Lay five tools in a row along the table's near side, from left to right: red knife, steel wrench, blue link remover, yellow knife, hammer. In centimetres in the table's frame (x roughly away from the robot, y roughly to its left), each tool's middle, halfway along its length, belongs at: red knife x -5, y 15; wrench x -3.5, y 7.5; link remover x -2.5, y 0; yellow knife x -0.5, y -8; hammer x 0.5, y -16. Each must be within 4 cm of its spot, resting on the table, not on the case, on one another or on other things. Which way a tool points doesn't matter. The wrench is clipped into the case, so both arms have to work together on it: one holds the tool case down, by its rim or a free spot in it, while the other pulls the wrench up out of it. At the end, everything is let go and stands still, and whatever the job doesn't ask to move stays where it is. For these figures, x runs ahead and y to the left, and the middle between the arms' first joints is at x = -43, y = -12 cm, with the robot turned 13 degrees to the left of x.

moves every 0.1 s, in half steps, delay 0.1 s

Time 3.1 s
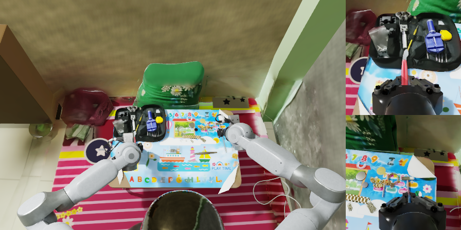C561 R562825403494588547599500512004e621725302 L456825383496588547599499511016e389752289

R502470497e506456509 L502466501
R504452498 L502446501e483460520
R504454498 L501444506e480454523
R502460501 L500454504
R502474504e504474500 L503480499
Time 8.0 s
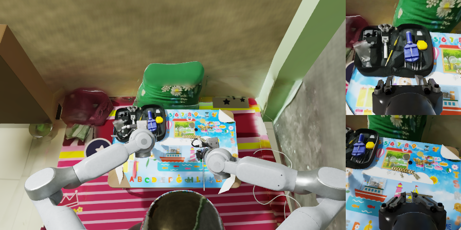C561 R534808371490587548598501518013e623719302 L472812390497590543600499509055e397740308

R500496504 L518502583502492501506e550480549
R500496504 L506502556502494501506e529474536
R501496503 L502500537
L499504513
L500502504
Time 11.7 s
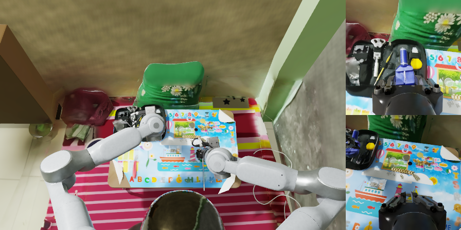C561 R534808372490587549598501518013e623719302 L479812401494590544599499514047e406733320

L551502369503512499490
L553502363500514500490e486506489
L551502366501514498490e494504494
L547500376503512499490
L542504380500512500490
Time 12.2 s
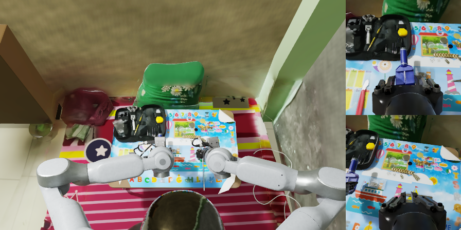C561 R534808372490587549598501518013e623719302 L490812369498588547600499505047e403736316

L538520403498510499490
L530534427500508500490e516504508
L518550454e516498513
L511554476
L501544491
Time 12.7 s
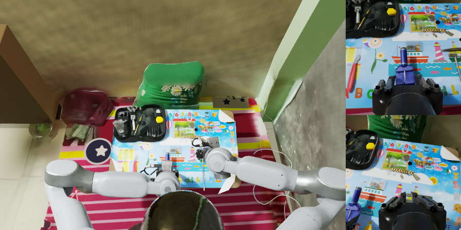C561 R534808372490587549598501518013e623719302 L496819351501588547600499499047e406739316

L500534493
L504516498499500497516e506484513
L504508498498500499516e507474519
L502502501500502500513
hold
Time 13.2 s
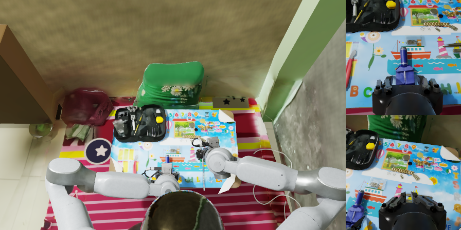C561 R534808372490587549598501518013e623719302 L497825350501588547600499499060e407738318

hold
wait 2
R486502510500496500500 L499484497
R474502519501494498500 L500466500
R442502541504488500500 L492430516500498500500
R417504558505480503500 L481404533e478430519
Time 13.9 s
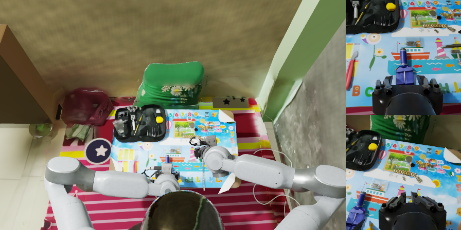C561 R530808374489587549598501522013e620719305 L496820350501589546600499499061e406735318

R400506574505476503500 L457434574503496499492e461426506
R396506580504478500500 L433478604503494499492
R390506582504478500495 L412506615499490502488
R388506582505476503495 L415504621498490499492
R392506583505476503500 L415506621498490499489
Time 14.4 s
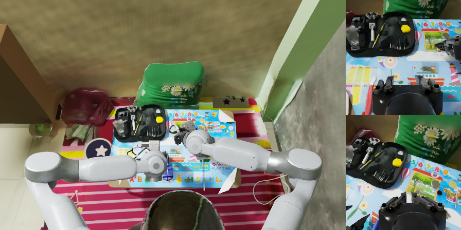C561 R505809393476584548591502542009e602721320 L482811371500589545600499503051e397723317

R395508582506476502500e402482556 L410506621499488502492
R397512579506476502494e395478552 L414506616499488502489
R404518576506478499494 L415504617500490500493
R430534564504488498500 L427504598500492500492e503506499
R446540554 L434502584499490502495e508510503
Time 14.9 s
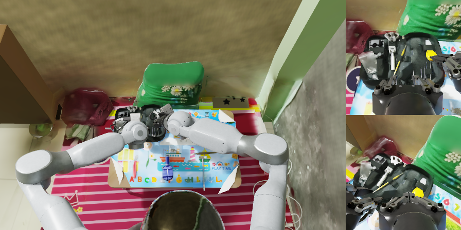C561 R479811412464581546580501560000e580719331 L462813399497590544600499510036e393719315

R469538533e437502512 L462506552498494499495
R481528519e456492510 L478502534
R495512511 L493502515
R501506503 L500498507
L506498502
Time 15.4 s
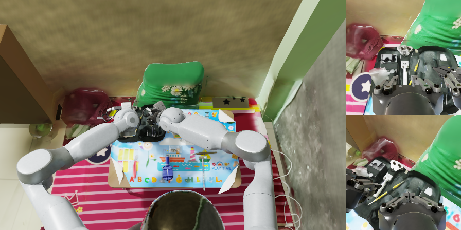C561 R473818418464581546580501561000e568720334 L454814409495590543599499513031e394720316

L503498502
L503498502
L503498502
L503498502
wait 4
R499518502 L500514507
R499534502 L497528515
R504546493 L494546513499498502495
R507542490 L492554512499498502495
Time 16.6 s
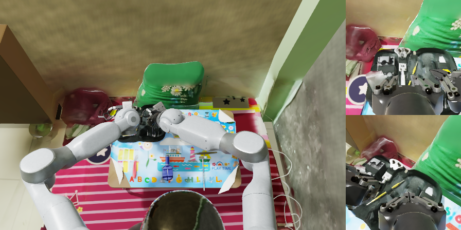C561 R473822419464581547580501561000e566722334 L455816412496590544599498513030e396721317

R509534489 L496544507
R508528488 L492530502
R508524488 L496516500499498502474
R509522487 L498510496499500502474
R509520487 L498506496500500500484
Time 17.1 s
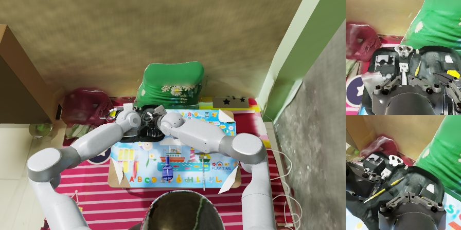C561 R473825418463580548580500560000e566724333 L454823414495590544599499513014e399724318

R509520487e496494502 L500506496498500499489
R509520487e496494502 L499498497498500499489e500486504
R509520487496498495500 L500490500500500500489e500482504
R509522487 L500468500
R509522487 L500446500
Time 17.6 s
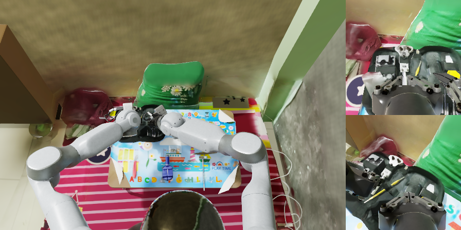C561 R473825418463580547580501561000e566722333 L454822413495590543599499514012e398722319

R509504489 L502440504
R509486494 L502454504
R515452495497508498514 L498478499
R518420502498516499509 L497490501
R528438494496536500528 L496496500
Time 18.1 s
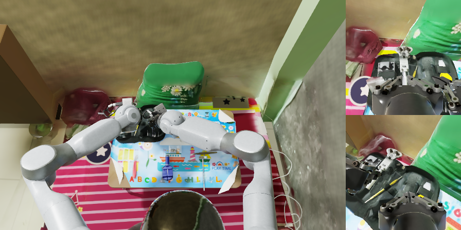C561 R475819417467582547582500557005e567720334 L455813414495590544599499513012e397718319

R540472483494552498522 L496498500
R535496472493546500530 L494498501e501484506
R529496478493540500519 Le503482507
R523498486496528500516
R508498491498514499508
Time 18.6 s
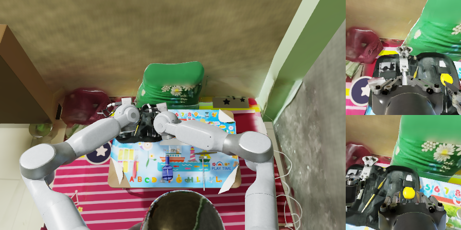C561 R486813414489585552598500519045e570721333 L454812414495590544599499513012e396716319

R503500492498506499500
hold
hold
hold
hold
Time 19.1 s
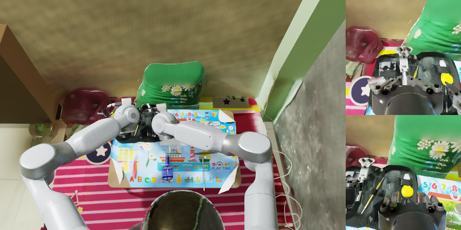C561 R486813414491585552599500517049e569721333 L454813414495590544599499513012e396716319

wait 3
R497514508 L508500484
R495528516 L513500468500502500490
R496542517 L528502427497506501490
R499548516 L534504396497506501490
R501540510 L550506371498510499490
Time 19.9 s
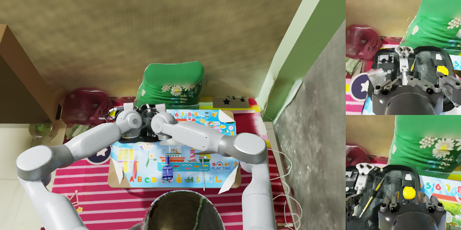C561 R485819416491585552599501517049e566724333 L457812405495590544599499512012e394716317

R503528507e492522495 L554504364498512499490
R502514504500500500469e499516494 L556504362498512499490e476530470
R503506502499500502469 L554502364498512499490e484534473
R502500504500500500478 L552502367498510499490
R505500503500500500482 L550498378500510500490
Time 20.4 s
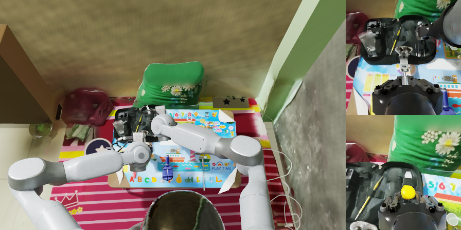C561 R485824417490585551599501517037e564728332 L470813373499590544600499505012e388721310

R503492499500500500482 L540518397498508499490
R503484495500500500482 L534532417498508499490
R504464491 L516548449
R504448486 L510558466
R503448488 L500546486
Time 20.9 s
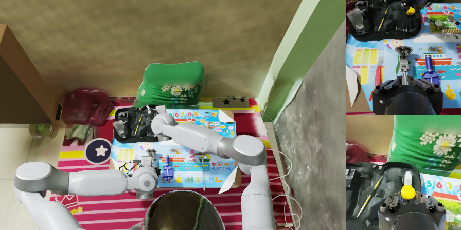C561 R485819415491585551599500517037e566726332 L478819353502590544600498499012e389726310

R503458488 L497532493
R503478495 L499516502500500500517
R502492501 L498512496497500501517
L499506494499500502514
L500502496e503492507
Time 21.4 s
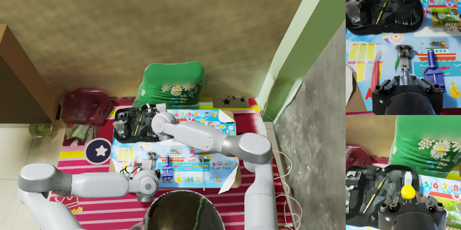C561 R486813413490585551599501517037e570723333 L478824352501590544600499499026e391729310

L499504494e501492506
hold
hold
hold
R508498484500502500490 L498484499
R516498468 L498470499
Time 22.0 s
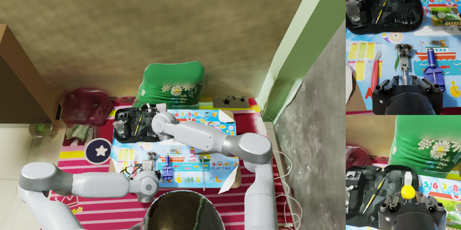C561 R486813413491585552599501517037e571723332 L478824352501590544600499499027e390727310

R534500429500506500490 L489434502500500500508
R549502398500510500490 L481410500500500500508
R555506374499510502490 L468414501503500499536
R558506369497510501490e580532461 L458434495501500498532
R562506366498508499490e576532459 L461460494500498500531
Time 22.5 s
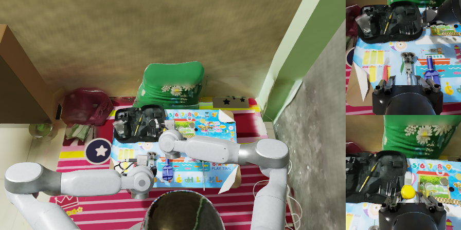C561 R498812392496585553600500508037e585725328 L473808351501590543600499499052e385720307

R558500369499510502490 L478472498501500498515
R559500371499510502490 L491488496500500500507e491474496
R559504371497508501490 L496494502e500476507
R548516393498508499490
R538528415498508499490
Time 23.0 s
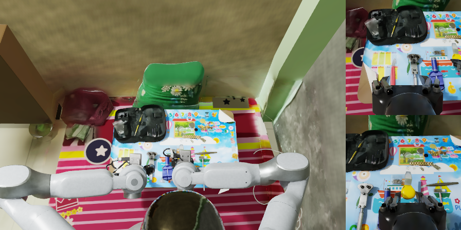C561 R513813362501585553600501498037e600730319 L468803350501590544600499500074e380714304

R524548441e509502494
R516558465e500500500
R509546487 Le501482506
R504536491 Le503478507
R499518497500500500518
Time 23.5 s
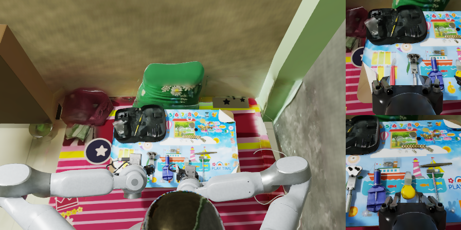C561 R518823352502585553600500495037e602732317 L468803350501590544600499500074e381712304

R499508497500500500518e491480513
R497502498500500500514e493478515
R498500499500498500505
R500502496
hold
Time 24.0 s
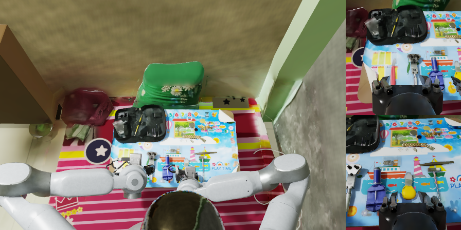C561 R517824351502585553600501496054e601730318 L468803350501590544600499500074e381711305

hold
hold
R498488499
R498474499
R501442498
R506418494e512442510
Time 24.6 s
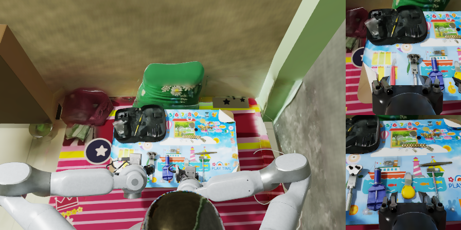C561 R518821350502585552600500496054e602728319 L468803350501590544600499500074e381711305

R510418488502500501516e515436510
R517432480502498501516
R519462479500498500516
R513474487500500500509e504456505
R506488494500500500505e496464509
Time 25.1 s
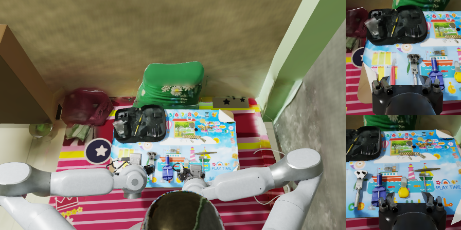C561 R521806347502585552600501496072e605718319 L468803350501590544600499500074e381711305

R500496500
hold
hold
hold
hold
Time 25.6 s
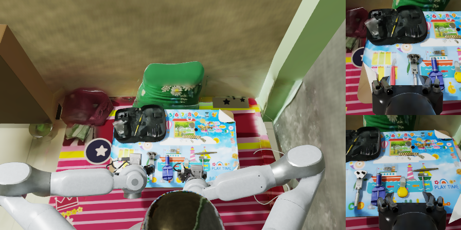C561 R522805346502585552600500496075e605714320 L468803350501590544600499500074e381711305

hold
hold
hold
hold
hold
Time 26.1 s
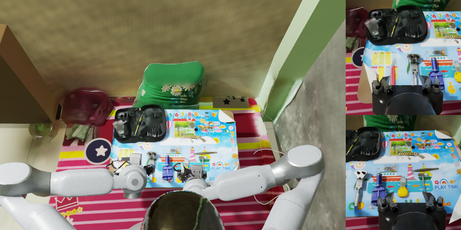C561 R521805346502585552600500496075e605714320 L468803350501590544600499500074e381711305

hold
hold
hold
hold
hold
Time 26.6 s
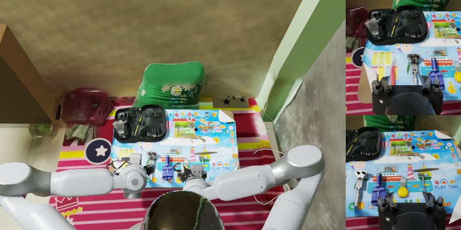C561 R521805346502585552600500496075e605714320 L468803350501590544600499500074e381711305

done
